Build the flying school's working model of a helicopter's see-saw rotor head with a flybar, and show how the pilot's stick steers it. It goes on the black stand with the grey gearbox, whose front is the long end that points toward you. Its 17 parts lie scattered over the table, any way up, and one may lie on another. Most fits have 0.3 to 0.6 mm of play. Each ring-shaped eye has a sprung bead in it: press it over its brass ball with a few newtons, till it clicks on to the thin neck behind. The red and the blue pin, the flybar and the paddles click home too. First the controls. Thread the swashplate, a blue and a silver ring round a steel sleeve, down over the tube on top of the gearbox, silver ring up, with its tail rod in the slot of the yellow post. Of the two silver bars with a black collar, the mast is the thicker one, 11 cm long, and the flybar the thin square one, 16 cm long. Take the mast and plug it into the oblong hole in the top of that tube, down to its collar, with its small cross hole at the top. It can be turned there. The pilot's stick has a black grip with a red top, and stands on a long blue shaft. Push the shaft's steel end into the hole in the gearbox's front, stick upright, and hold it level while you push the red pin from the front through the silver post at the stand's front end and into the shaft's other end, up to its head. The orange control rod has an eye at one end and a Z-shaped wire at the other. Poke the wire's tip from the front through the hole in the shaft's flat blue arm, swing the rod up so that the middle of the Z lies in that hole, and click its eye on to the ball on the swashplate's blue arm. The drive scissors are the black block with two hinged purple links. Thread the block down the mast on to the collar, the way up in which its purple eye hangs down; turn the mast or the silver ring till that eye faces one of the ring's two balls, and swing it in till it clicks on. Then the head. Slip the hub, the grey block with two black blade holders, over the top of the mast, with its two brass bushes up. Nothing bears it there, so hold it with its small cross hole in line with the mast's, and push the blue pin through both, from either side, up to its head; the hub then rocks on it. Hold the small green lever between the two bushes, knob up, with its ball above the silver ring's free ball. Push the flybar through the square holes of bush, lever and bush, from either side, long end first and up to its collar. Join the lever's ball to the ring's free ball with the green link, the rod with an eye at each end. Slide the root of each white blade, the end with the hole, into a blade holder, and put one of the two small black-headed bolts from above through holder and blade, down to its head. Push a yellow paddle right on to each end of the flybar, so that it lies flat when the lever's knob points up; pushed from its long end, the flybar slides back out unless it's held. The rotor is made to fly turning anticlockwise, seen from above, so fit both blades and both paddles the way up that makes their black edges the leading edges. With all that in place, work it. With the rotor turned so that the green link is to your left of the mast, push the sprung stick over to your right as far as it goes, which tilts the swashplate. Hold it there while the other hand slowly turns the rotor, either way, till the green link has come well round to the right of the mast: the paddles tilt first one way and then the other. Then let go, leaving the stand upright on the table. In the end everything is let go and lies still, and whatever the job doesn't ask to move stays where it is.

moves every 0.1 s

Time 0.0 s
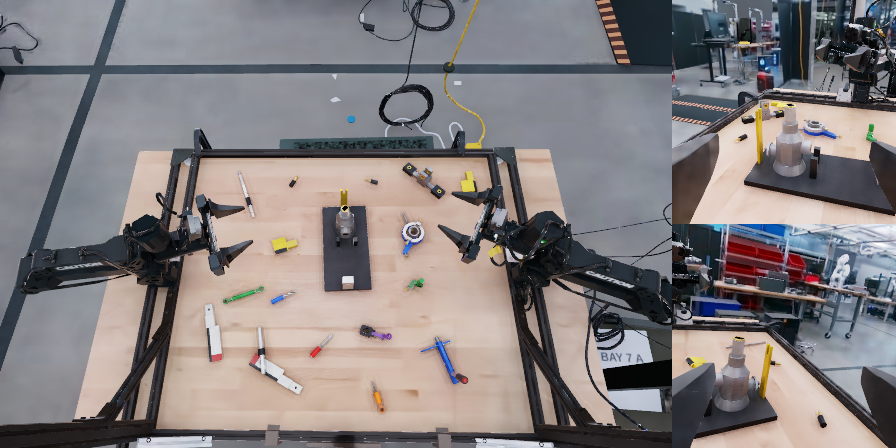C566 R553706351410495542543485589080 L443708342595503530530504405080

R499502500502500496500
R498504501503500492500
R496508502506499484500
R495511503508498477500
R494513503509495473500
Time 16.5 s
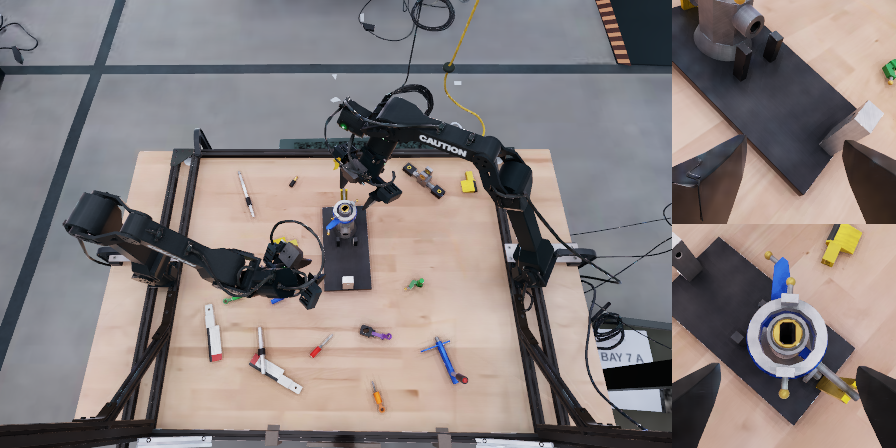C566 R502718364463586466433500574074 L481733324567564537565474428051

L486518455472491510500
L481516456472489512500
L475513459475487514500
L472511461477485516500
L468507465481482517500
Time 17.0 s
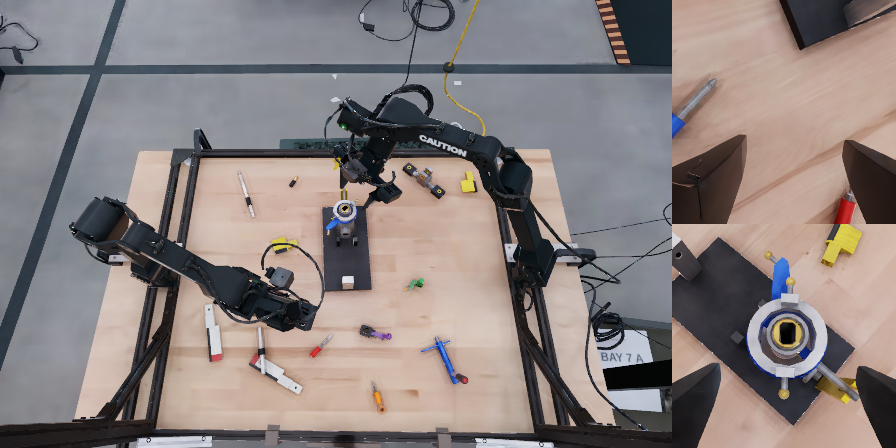C566 R502718364463586466433500574074 L469740301542590512586465463051

L465505467483481518500
L463501470486479519500
L462499472488478520500
L463497476491480518500
L465495480494481517500
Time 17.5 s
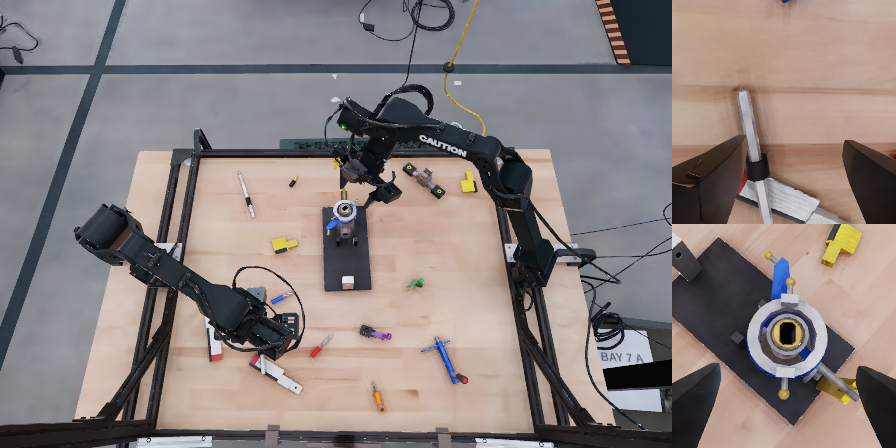C566 R502718364463586466433500574074 L453740288512599502599488500051

L476495487497487512500
L485496492498491508500
L494499497499496503500
L498500499
hold
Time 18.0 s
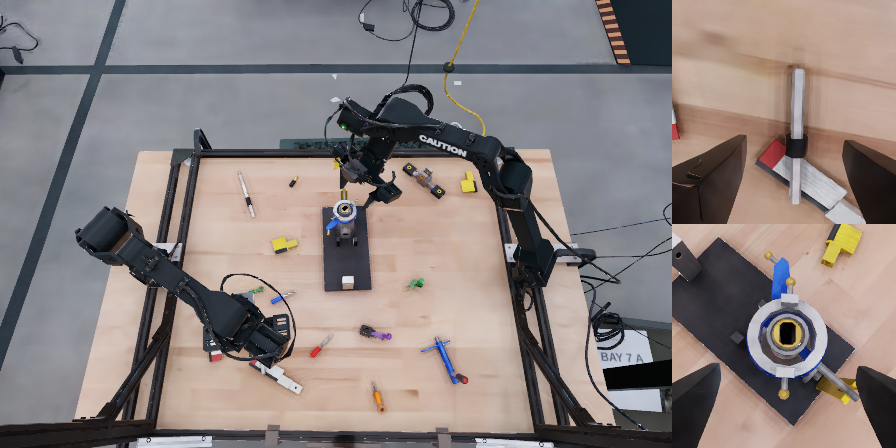C566 R502718364463586466433500574074 L446739284500600500599500514051

hold
hold
L500504500500500501482
L501508499500500500482
L503517497500499500481
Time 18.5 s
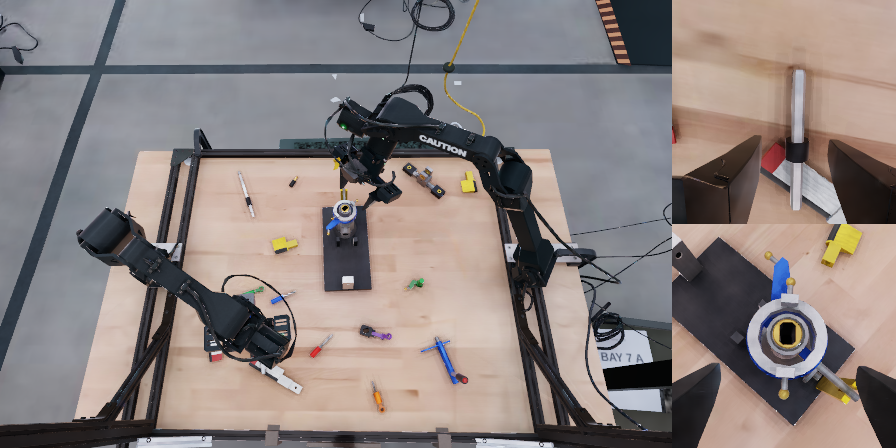C566 R502718364463586466433500574074 L446741284500600500599500514033

L504523497500499500491
L503523498500499501495
L503520498
L502515499
L501512499
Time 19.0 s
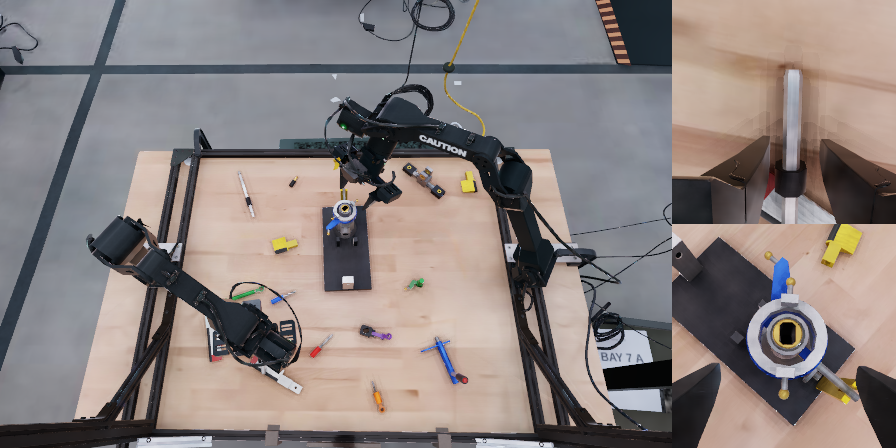C566 R502718364463586466433500574074 L448751283499600501599501515026

L500507499
L500504499
L499502500500500500474
L500501500500500500474
L500500500500500500486
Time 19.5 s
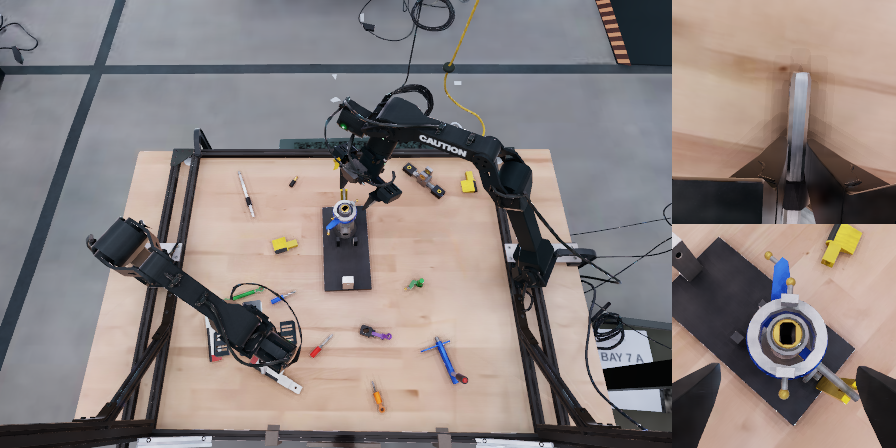C566 R502718364463586466433500574074 L448753283499600501599501515009

L500500500500500500492
L500500500500500500492
L500500500500500500492
L500495500
L500489499
L500480500
L500474500
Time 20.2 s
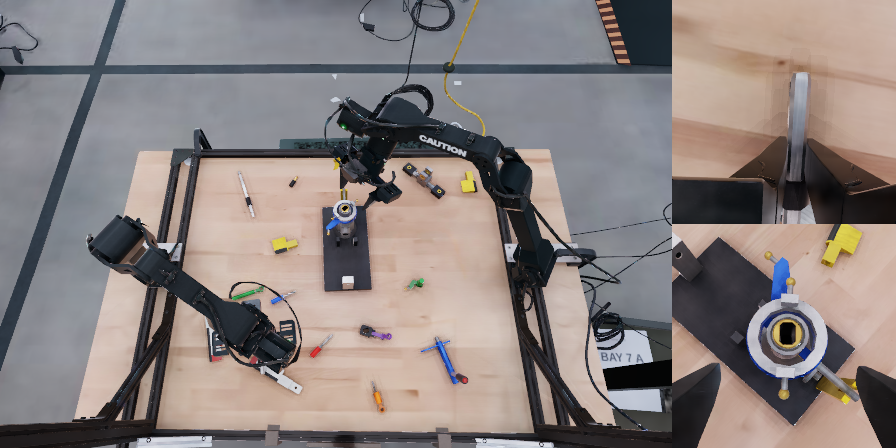C566 R502718364463586466433500574074 L448747283499600501599501515009

L500477500
L500482500
L500491500
L500496500
hold
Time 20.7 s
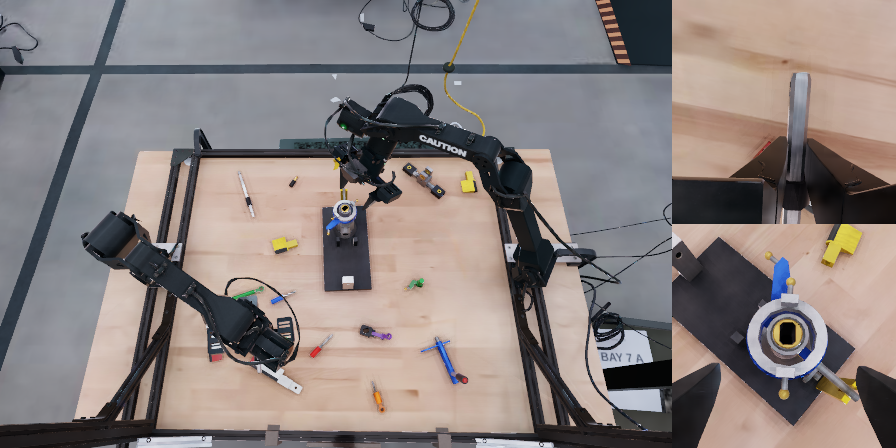C566 R502718364463586466433500574074 L447742283499600501599501515009

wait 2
R502497501498504504500 L508500501500503496492
R503496503495508507500 L516501503500505493492
R507493505490514512500 L531502508501511486492
R511491505487518515500 L542502511502516481492
R511493503489514513500 L549500516506518478492
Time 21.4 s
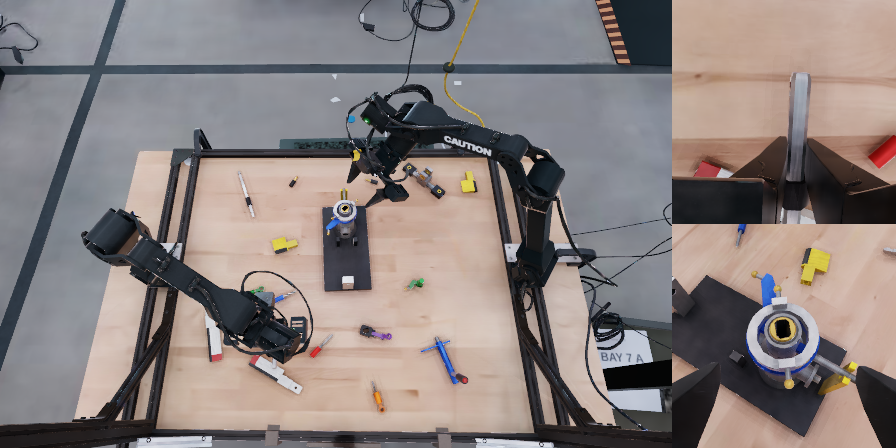C566 R505715365442574465449501586074 L461742286519598501598481497009

R509495500493509509500 L551496519508517477492
R505497499497504504500 L551491523511516476492
R502498499 L550488526513515476492
L546483530517513477492
L543479533519511478492
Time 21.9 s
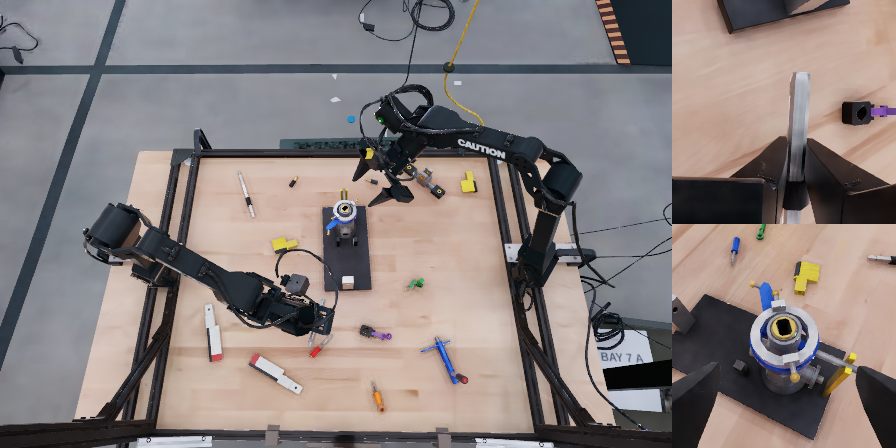C566 R507714365436569465454502589074 L485737299557581510578449465009

L538475537521508479492
L534472539523506480492
L527469542525503482492
L523468544526501484492
L515467546526497486492
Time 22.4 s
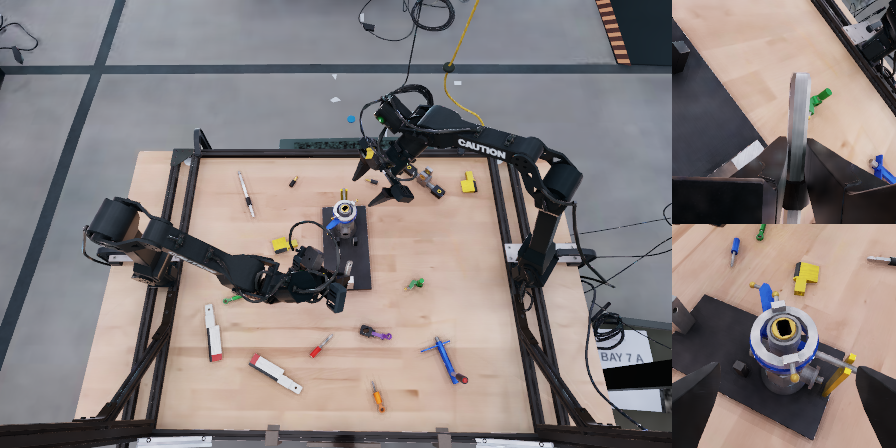C566 R507714365436569465454502589074 L500723319580550533558449437009

L510466548526495488492
L502465548526492490492
L497465548526490491492
L490466547525487494492
L485467546524486495492
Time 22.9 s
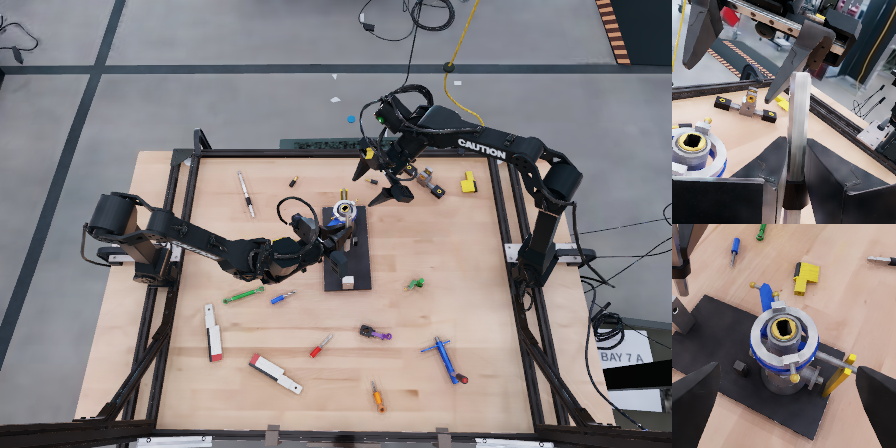C566 R507714365436569465454502589074 L499706343578517560562470428009

L482472541520486497492
L480475536517486498492
L484483526512489499492
L488488518509492500492
L497495511507497501492
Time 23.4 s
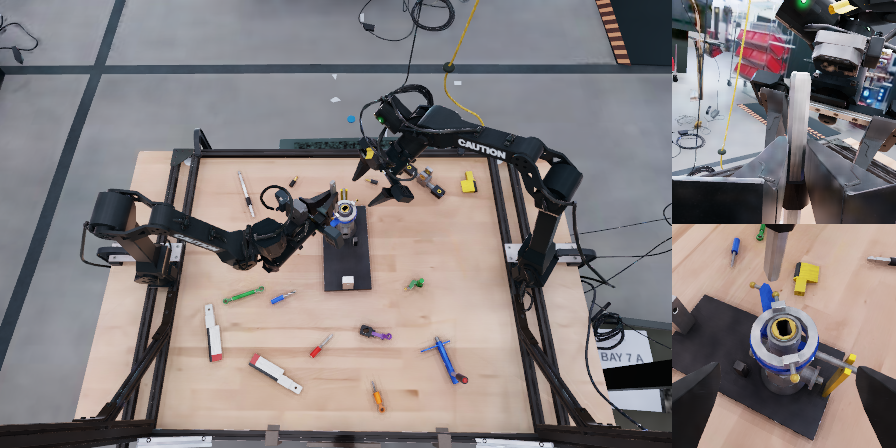C566 R507714365436569465454502589074 L492697357566498575574486435009

L504502507506500502492
L511508505507504503492
L517511503509508503492
L516509502508507503492
L511507501506505502492
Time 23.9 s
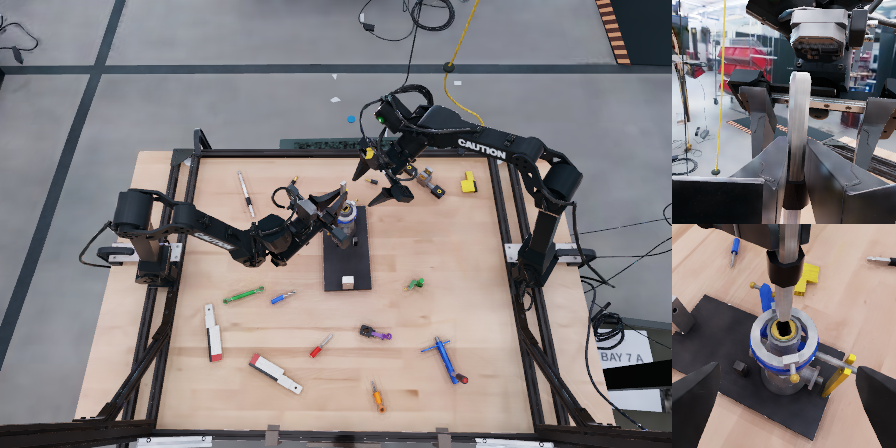C566 R507714365436569465454502589074 L498701359572493569569498428009

L505503500503502501492
L502501501
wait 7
L499500500
L499499500
L499502499
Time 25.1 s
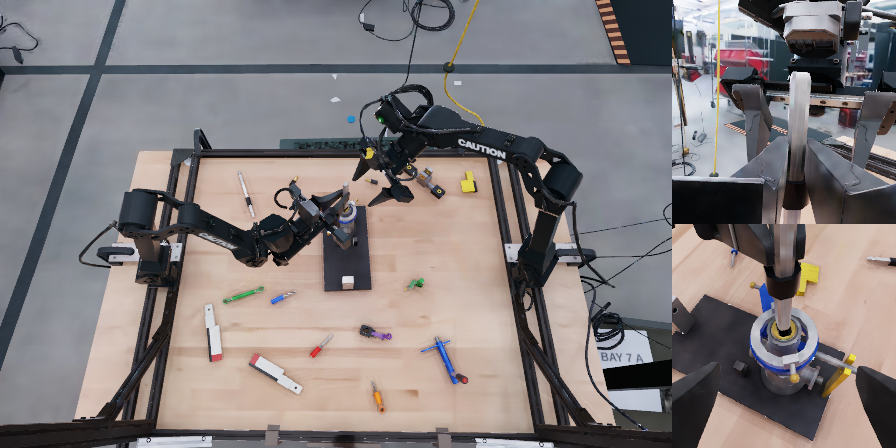C566 R507714365436569465454502589074 L499701359573492568568499427009

L499503500
L500506500
L500506500
L499506500
L500505500
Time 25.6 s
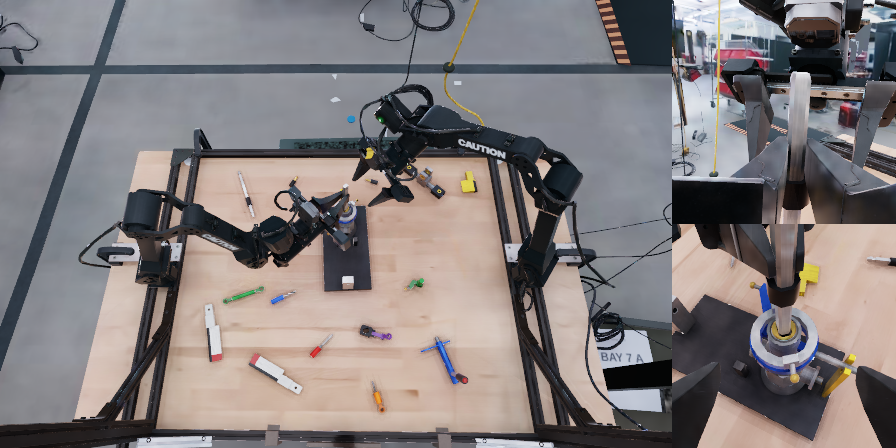C566 R507714365436569465454502589074 L499704359573492568568499427009

L500505500
L500505500
L500504500
hold
hold
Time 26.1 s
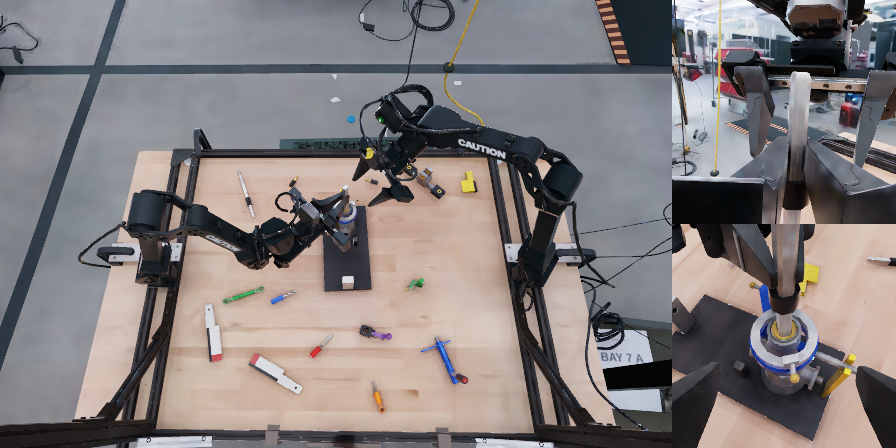C566 R507714365436569465454502589074 L499705359573492568568499427009

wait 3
L500502500500501500492
L499504500
L499507500501502500492
L500510499
L500512500500502500492
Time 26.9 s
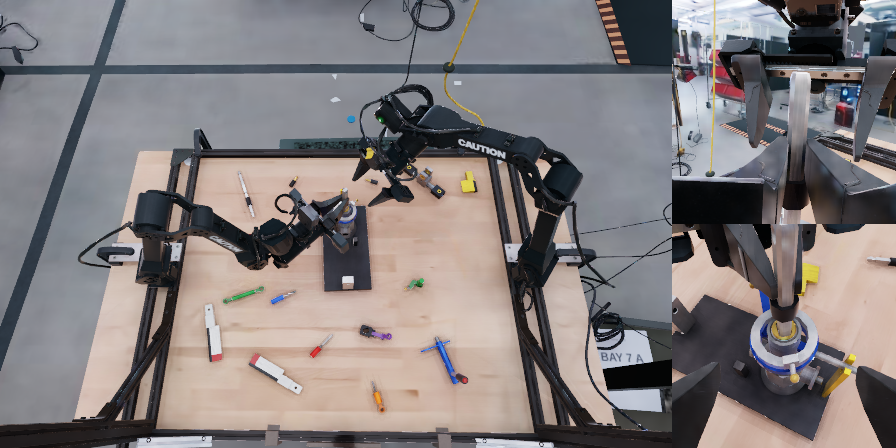C566 R507714365436569465454502589074 L499708359574491566566500425009

L500511500
L500509500
L500506500
L500505500
L500505500
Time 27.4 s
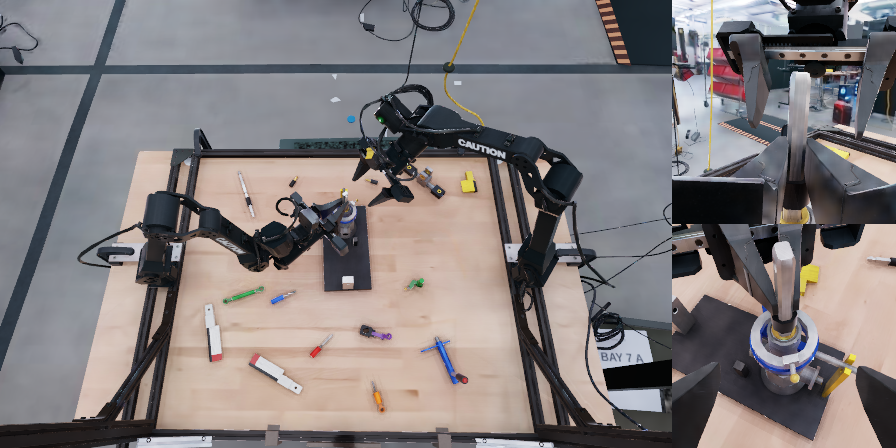C566 R507714365436569465454502589074 L499712359575491566566500425009

L500505500
L500503500
L500503500
L500504500
L500503500
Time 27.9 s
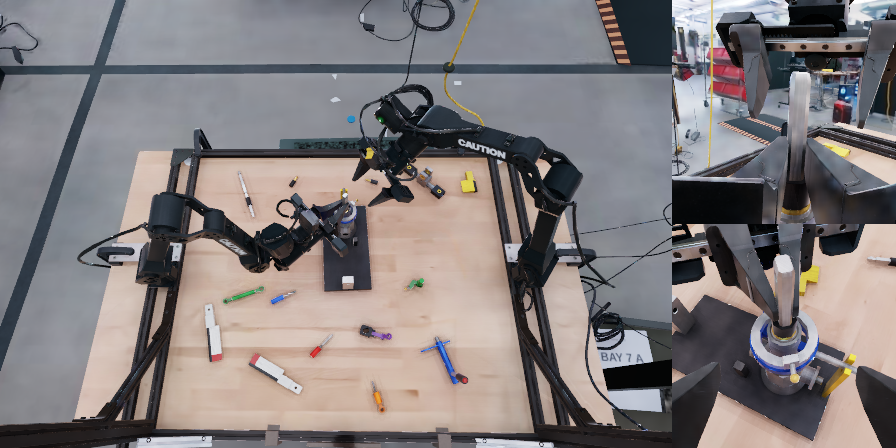C566 R507714365436569465454502589074 L499714359575491566566499425009

hold
hold
hold
L500501500501503500492
L500501500501506500492
L500500500500512500492
